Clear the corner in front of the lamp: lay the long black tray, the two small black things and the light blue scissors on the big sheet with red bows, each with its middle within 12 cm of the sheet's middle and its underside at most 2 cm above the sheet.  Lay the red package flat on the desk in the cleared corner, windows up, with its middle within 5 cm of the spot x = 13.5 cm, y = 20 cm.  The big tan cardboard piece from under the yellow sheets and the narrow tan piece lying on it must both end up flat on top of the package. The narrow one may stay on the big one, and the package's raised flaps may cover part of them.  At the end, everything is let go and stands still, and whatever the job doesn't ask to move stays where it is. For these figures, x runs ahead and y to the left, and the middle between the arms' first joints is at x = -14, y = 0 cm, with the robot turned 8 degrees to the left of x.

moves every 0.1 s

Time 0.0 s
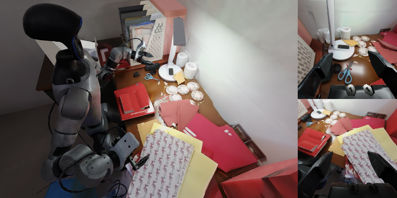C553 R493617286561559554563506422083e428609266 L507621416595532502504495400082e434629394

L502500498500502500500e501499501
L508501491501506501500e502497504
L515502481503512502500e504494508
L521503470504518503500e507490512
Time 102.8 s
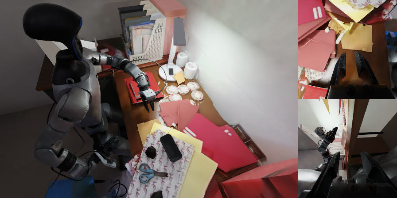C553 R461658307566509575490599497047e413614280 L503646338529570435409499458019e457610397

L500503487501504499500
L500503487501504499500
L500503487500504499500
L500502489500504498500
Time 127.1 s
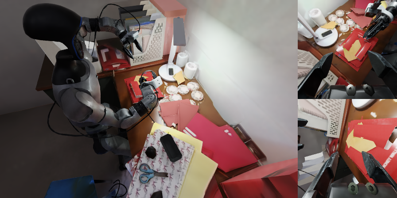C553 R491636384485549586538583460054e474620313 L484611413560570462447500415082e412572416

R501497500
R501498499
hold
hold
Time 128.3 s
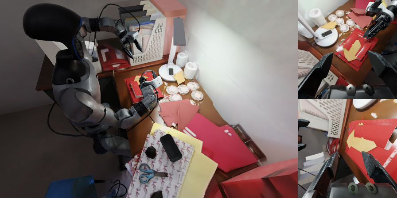C553 R492635384485548586538584460054e474620313 L484611413560570462447500415082e412572416

hold
hold
hold
hold
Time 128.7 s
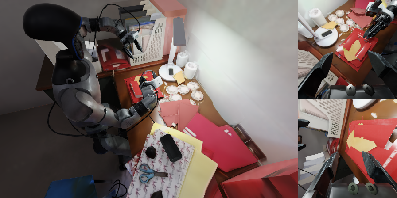C553 R492635384485548586538584460054e474620313 L484611413560570462447500415082e412572416

done
